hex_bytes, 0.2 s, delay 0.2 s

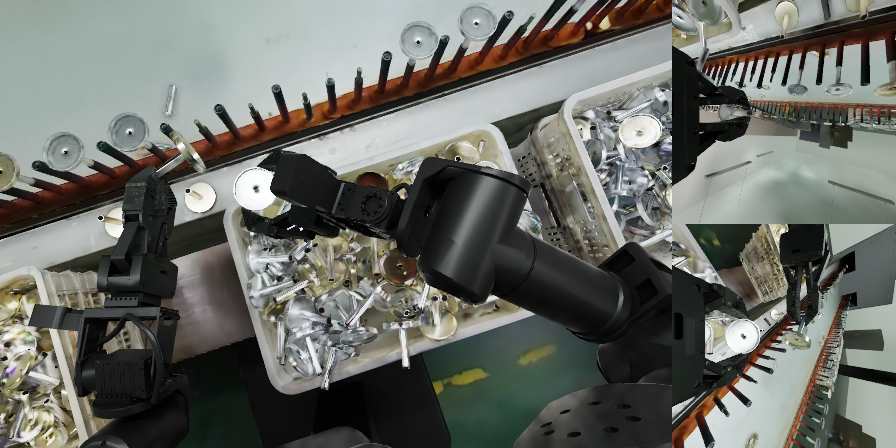R -133 603 125, -78 57 26, 32 1 95, 64. L -249 535 130, 0 21 98, -15 -97 21, 13. Camera 827, -1 99 12, 100 1 0

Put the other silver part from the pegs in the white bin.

78F7447D88597EE7BD77C800800800800800800FFF
